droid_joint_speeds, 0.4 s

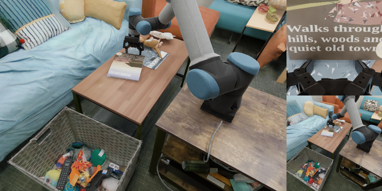R joints -211 -37 88 -141 -90 -145, 653 -243 16, 0 0 -100, 92 39 0, 85. Camera 37 680 725, 33 -62 -71, -84 -54 7

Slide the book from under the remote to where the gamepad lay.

[0.13, -0.14, 0.37, -0.22, 0.00, 0.45, 0.00]
